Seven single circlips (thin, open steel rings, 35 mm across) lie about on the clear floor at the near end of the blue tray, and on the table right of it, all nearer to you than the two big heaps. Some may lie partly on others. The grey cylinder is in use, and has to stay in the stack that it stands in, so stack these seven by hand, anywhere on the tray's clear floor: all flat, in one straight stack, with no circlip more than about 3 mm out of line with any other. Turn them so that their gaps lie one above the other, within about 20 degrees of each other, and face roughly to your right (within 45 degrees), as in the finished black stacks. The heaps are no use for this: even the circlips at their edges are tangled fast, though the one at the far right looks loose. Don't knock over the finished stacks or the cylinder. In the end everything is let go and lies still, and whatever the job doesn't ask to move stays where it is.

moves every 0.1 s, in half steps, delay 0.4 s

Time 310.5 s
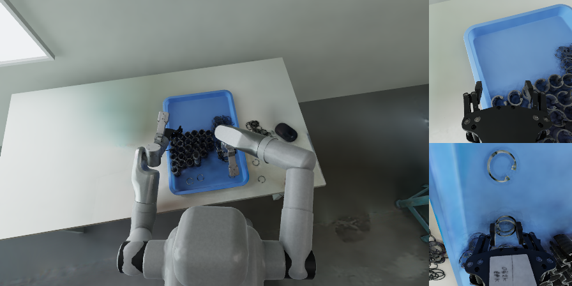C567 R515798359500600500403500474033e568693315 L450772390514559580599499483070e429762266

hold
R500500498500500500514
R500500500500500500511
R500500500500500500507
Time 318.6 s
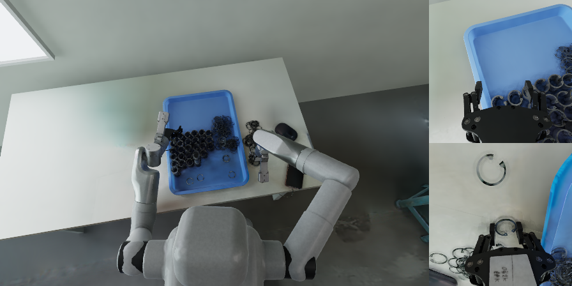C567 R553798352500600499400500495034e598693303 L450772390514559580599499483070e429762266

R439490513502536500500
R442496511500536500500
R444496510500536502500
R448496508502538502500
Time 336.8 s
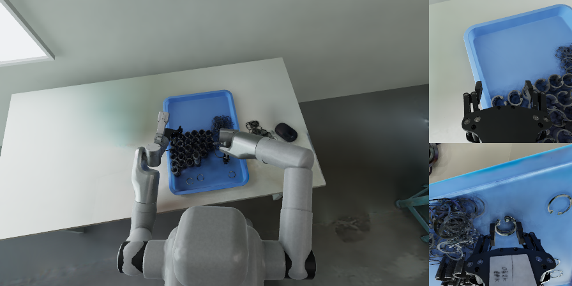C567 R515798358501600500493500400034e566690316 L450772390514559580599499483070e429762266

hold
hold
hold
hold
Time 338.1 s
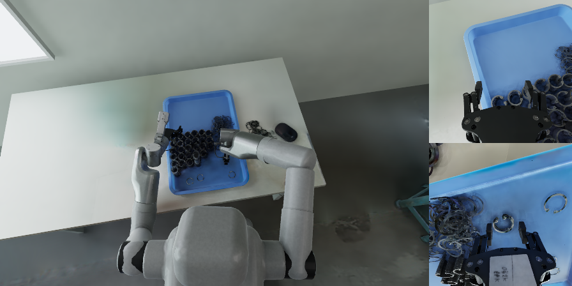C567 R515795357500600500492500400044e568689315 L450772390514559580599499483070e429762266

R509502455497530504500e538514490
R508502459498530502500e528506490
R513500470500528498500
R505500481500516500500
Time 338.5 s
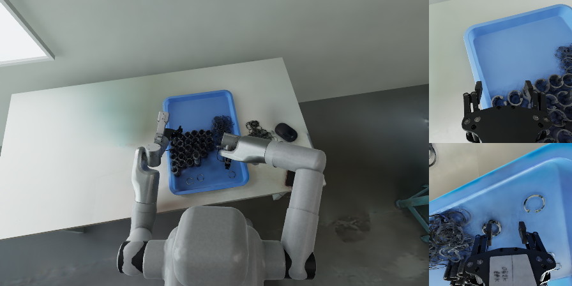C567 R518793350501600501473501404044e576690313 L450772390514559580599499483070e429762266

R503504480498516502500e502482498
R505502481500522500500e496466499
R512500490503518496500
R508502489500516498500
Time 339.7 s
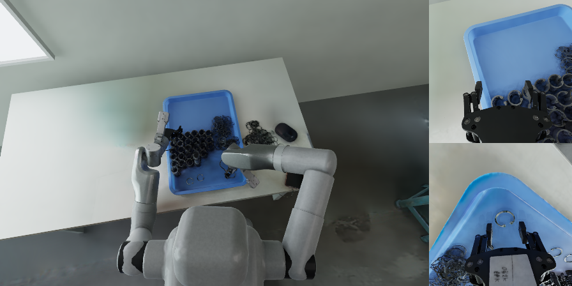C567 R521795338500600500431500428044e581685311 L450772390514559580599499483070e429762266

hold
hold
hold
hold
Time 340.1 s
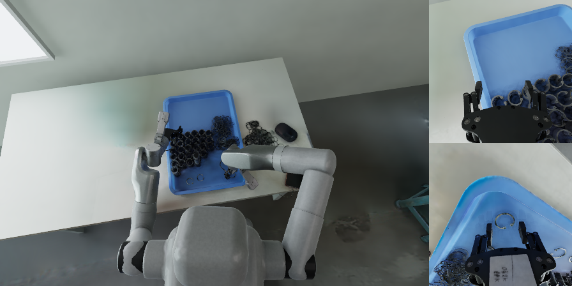C567 R522796337500600500429500430044e581685311 L450772390514559580599499483070e429762266

R502506500
R502512500
R502516500
R500516500
R500516500
R500512500
R500508500
R500504502500500502485
R500502500500500502485
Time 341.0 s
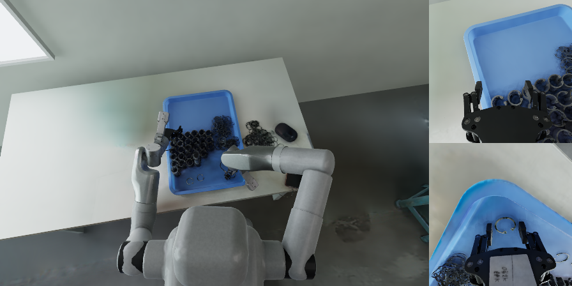C567 R522798337500600500429501430044e581687312 L450772390514559580599499483070e429762266

R502502502500500500489
R502502502500500500495
R500502500500500500495
R500502500500500500495
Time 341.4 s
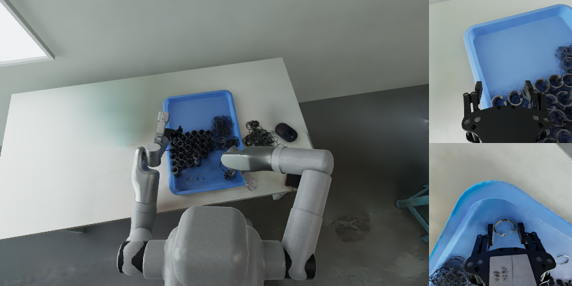C567 R522800337500600500429500430037e580688312 L450772390514559580599499483070e429762266

R500500500500500500505
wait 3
R500486500
R500472500
R496466516500518500500
R491468531500534500500
R487478545502540500500
R486488551502540498500
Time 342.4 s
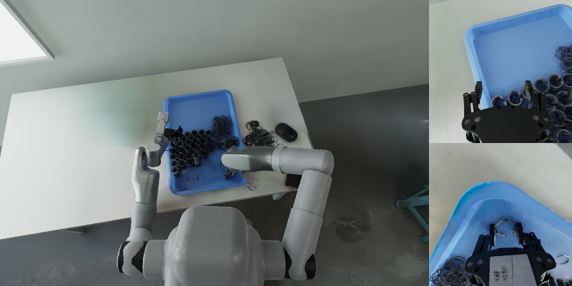C567 R522799337500600500429500430034e580687312 L450772390514559580599499483070e429762266

R487494549502540498500
R487496545502540500500
R490498539502540500500
R491500535500538498500
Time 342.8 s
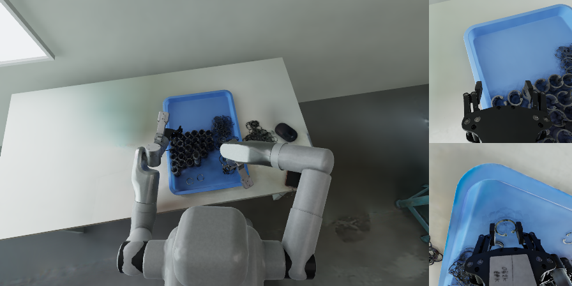C567 R520794343500600499412499452034e578685312 L450772390514559580599499483070e429762266

R493500519500522498500e493516503
R493498517500522500500e498516502
R491498517500530502500
R493496519502524500500
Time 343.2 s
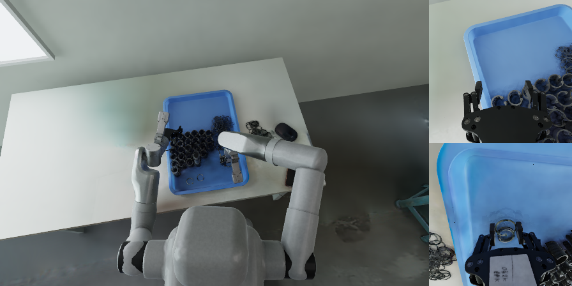C567 R518793351500600500403500476034e574685314 L450772390514559580599499483070e429762266

R492498513500522500500
R492498513500528502500
R494498513502526500500
R494498511500530500500
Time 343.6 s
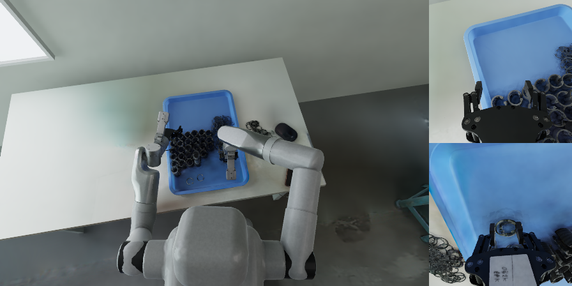C567 R517794354501600500400500494034e572688314 L450772390514559580599499483070e429762266

R492498511500536502500
R494498511500540500500
R495498507500540500500
R495498503500558500500
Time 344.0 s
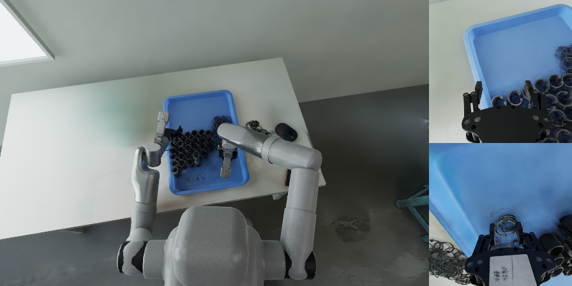C567 R516794357501600500401501517034e571689315 L450772390514559580599499483070e429762266

R496498499500580502500
R498498500500586502500
R498498498500586500500
R496496497500586500500
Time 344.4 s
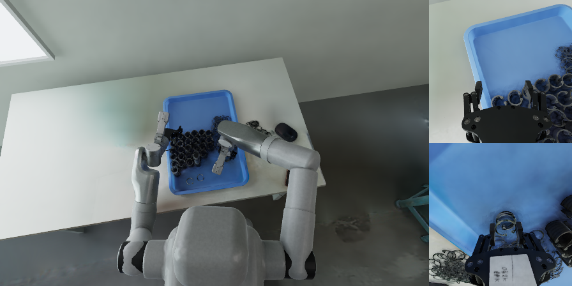C567 R516794358501600500410501544034e571691315 L450772390514559580599499483070e429762266

R494498497500586502500
R496498499500586502500
R496498499500586502500
R496498499500550502500e513538494
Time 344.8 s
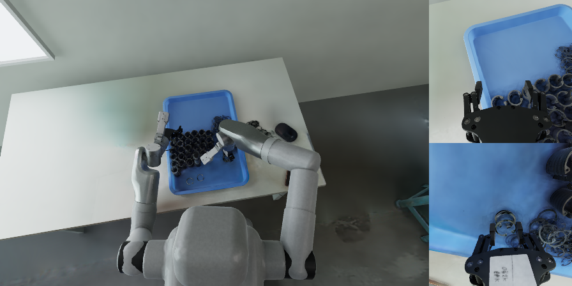C567 R516794358501600500461500592034e572694315 L450772390514559580599499483070e429762266

R494500499499514504500e509520495
R496498499
R500496502
R498496502
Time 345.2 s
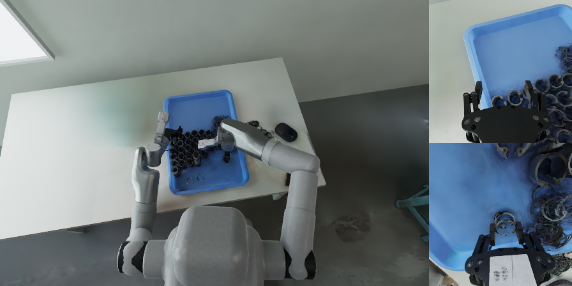C567 R516794358501600500514500599034e574700314 L450772390514559580599499483070e429762266

R498496502
hold
hold
hold
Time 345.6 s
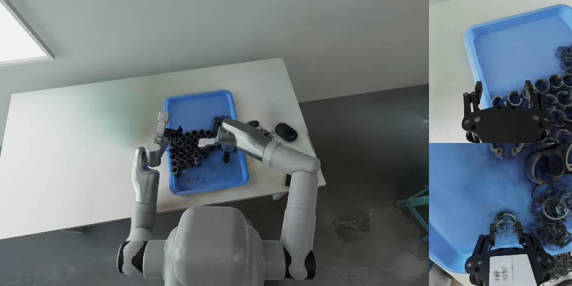C567 R516794358500600500514500599034e575702314 L450772390514559580599499483070e429762266

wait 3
R500506500
R500512502
R502516500
R502516500
R500514498
R500512500
R500508498e491492503
R500506500e491490503
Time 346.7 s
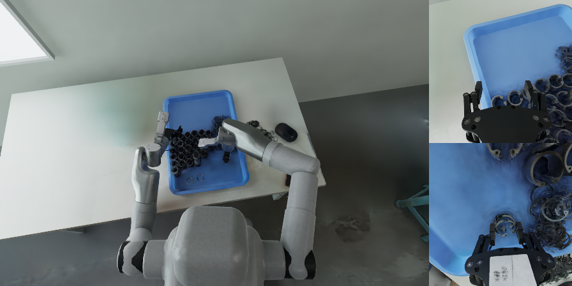C567 R515795358499600500515500599034e575702314 L450772390514559580599499483070e429762266

R504502503
hold
hold
hold
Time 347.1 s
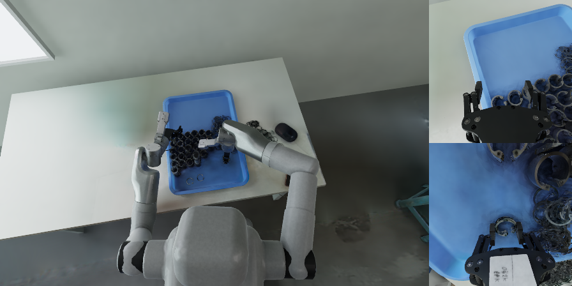C567 R515797358499600499515501599034e574703314 L450772390514559580599499483070e429762266

R500500500500500498514
R500500500500500498510
R500500500500500500507
hold
hold
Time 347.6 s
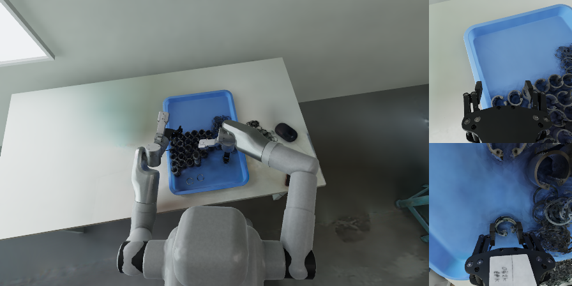C567 R515797358499600500514500599035e574702314 L450772390514559580599499483070e429762266

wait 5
R500486500 L504500488496506501473
R500472500 L507500479491514503473
R498446500500494500500 L511498465487520504481
R498430500500490500500 L512498457485524504500
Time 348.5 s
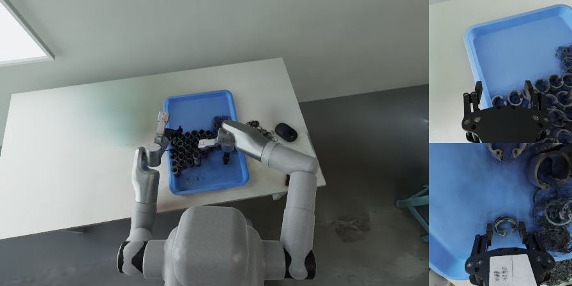C567 R515797358500600500514500599044e574701314 L450772390514559580599499483070e427762266

R499446504502492500500 L508496471491516503500
R501448504502492498500 L503498464493514509500
R502438498500488500500 L518500446489520506500
R500436502502488500500 L507500453490518511500
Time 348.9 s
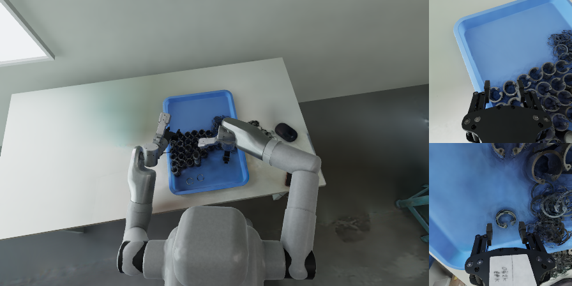C567 R515790358500600499512501599044e575698314 L453772384522565573596498472043e422760266

R521448495502488498500e518444489 L510500449491518509500
R541456484500486498500e533444481 L518500436489522508500
R540466490500490498500 L511500451493516509500
R547484485500490500500 L511500451492518511500
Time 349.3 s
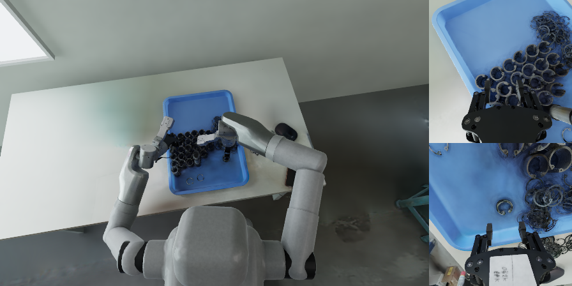C567 R515779358499600499506501600044e576689313 L456772376529570565592498461043e407752266

R560496475500486500500 L521502438488524510500e446434510
R549498481500490500500 L508500457493516509500
R545498481500490500500 L510504461493516509500
R556500476500484500500 L524510445488524510500e471446520
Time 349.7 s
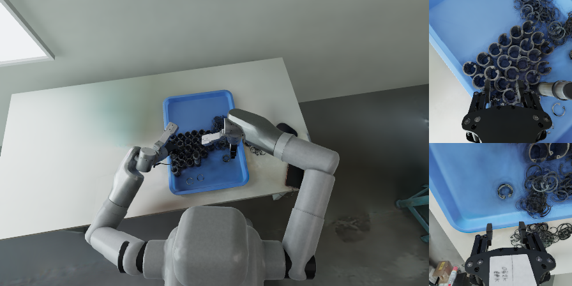C567 R523771356500600500496500600044e582680310 L460772363535577554585498448043e395742266

R567500474498484500500 L529514440486528514500e471434530
R565498473498484500500 L526514447488528514500
R560498475500484500500 L527516454490528515500
R558500474500484500500e538478463 L527520457490528515500
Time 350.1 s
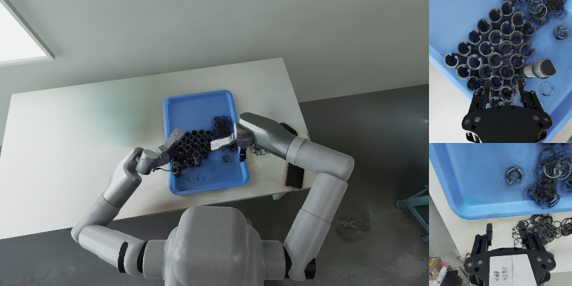C567 R534771352500600500487500599044e592678305 L464774352537583542577498436043e388732269

R554500476500484500500e531480466 L526520461490528515500
R552498479500484498500 L525522469491528517500
R547498481500484498500 L524520473491528517500
R543500480500484500500 L524520475491528517500
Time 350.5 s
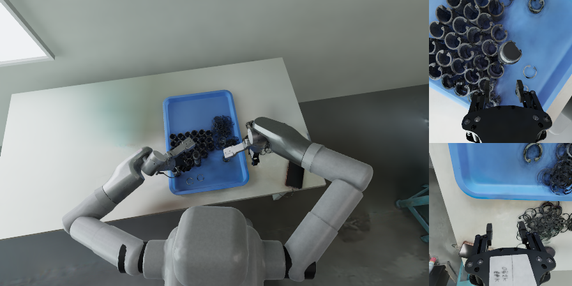C567 R545771347499600500476500597044e600676299 L470777343536588529565499424043e385723275

R541500482500484500500 L519518481493528517500
R539500484498484500500 L519516481495528518500
R535498485498484500500 L517514482495528518500
R532498487500484500500 L517514484495528519500
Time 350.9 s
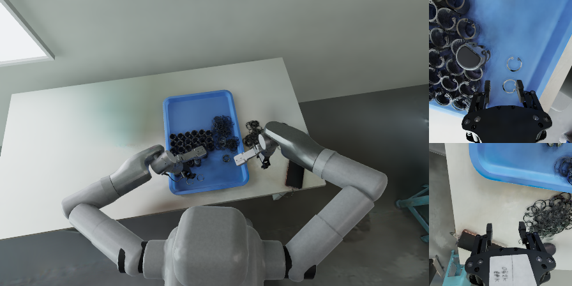C567 R555771343500600501463499593044e607673292 L475782335530594514546499411043e389713287

R526500488500484500500 L512512488497526520500e546444555
R524500487500484500500 L510508489497528518500
R522500489498484500500e519516481 L507506493497528518500
R518500491498484500500e519516483 L507506497499528520500
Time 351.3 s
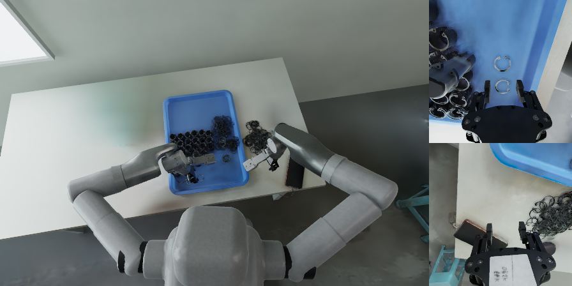C567 R562771341500600500454500589044e611673287 L479785331522597506530499405043e394706297

R511500492500488502500 L504504499501528518500e563434540
R511500494500490500500 L502502500501528518500e566426534
R507500495500492500500 L500500514502516512500
R505500497 L505498521501506504500
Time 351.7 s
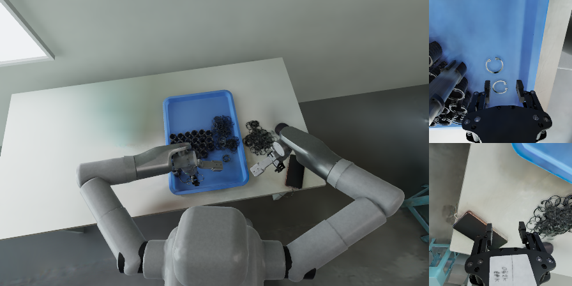C567 R567771339500600500443500582044e614674283 L481787329510600500512499401043e404696306

R503500496 L504500515
L504502511e525470506
L504504511e529466506
L501502520
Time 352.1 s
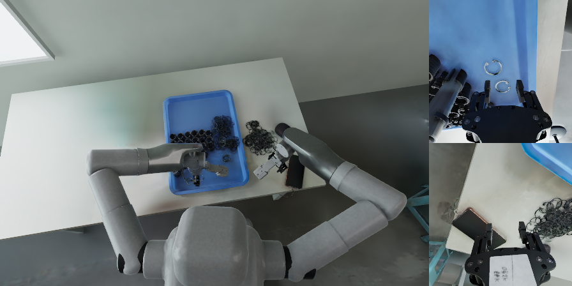C567 R569771338500600500438500579044e616676281 L482788330501600500497500400043e415685312

L502506514
L503510509
L500510502e519484505
L500508500e520480503
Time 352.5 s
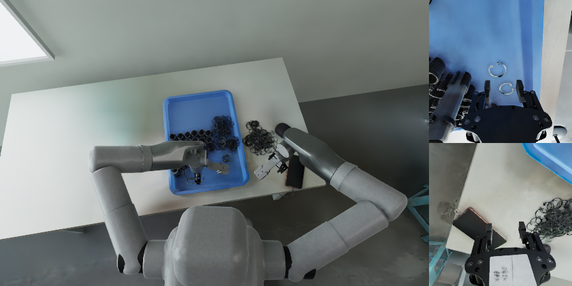C567 R569771338500600500438500579044e616676281 L483788332501600500497500400043e418682313

L497502506
hold
hold
hold
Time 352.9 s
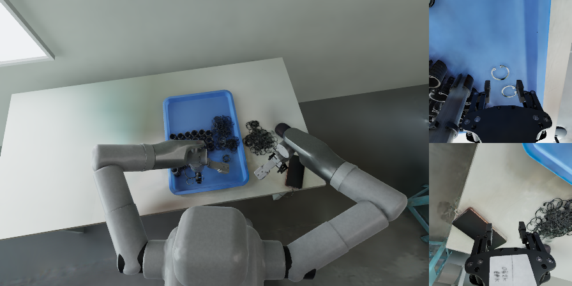C567 R569771338500600500438500578044e616676281 L484790333501600499497499400043e421680313

L500516502
L500530502502498502500
L498528498
L501524496
L500522500e514504504
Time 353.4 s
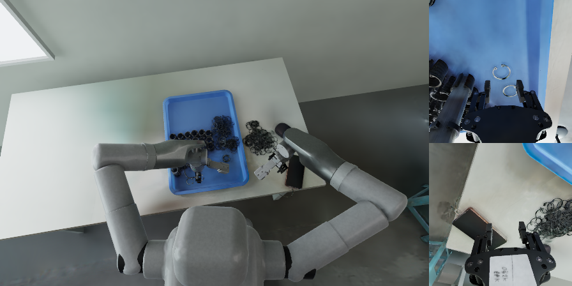C567 R569771338500600500438500578044e616676281 L483790333501600500497500400043e422679314

L500522498e512502504
L498516500
L500512502
L500514500
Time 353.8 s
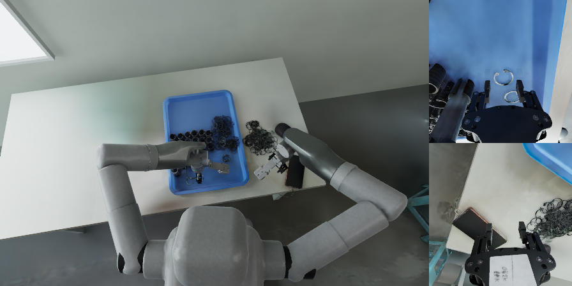C567 R569771338500600500438500578044e616676281 L484796333500600500498500400043e423682315

L500514500
L500512498
L500510498
L500506498500502500485
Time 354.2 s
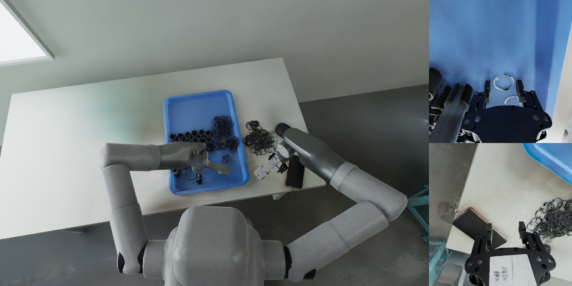C567 R569771338500600500438500578044e616676281 L484798334500600500498500400043e425683315

L498504498500502500485
L498504498500500500490
L498504498498500500494
L498504498498500500494
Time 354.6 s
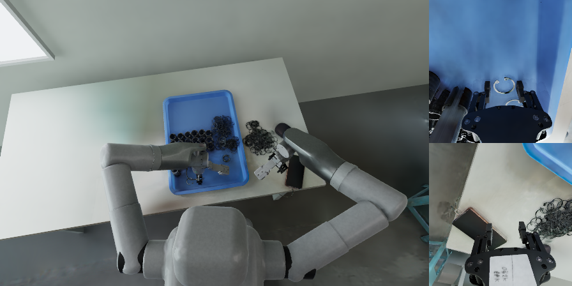C567 R569771338500600500438500578044e616676281 L484799334500600501497501400038e425684316

L498504498500500500494
L498504498500500500504
L498504498
L496504497
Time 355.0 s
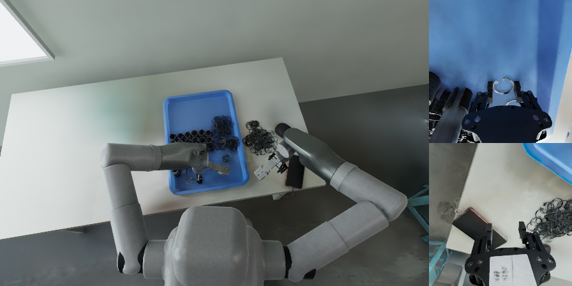C567 R569771338500600500438500578044e616676281 L484800334500600500497500400034e425684316

L496504497
L498502498
L498502498
L498504498
L496504497
L496502497
L498502498
L498504498
L498504498
L496502497
L498488498
L498476498
L514466512
L531466525
L547478537
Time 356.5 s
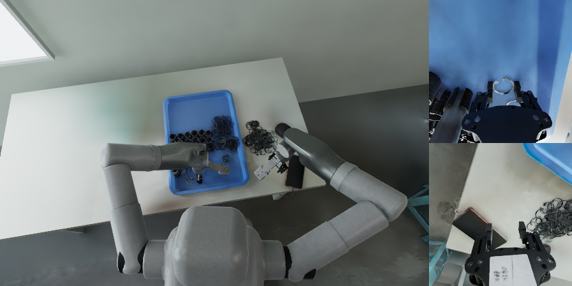C567 R569771338500600500438500578044e616676281 L484799334500600500497500400034e426684316

L554490543
L554496543
L553498538
L549498536
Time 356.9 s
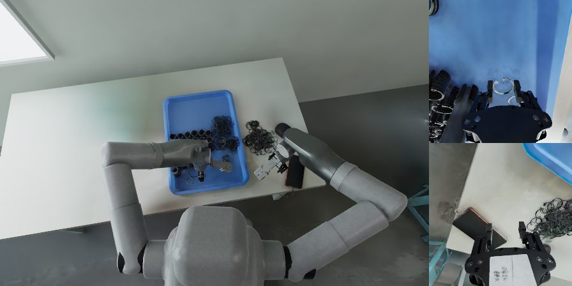C567 R569771338500600500438500578044e616676281 L488794337500600500497500400034e429682316

L548498533
L544500531
L542500531
L538500528
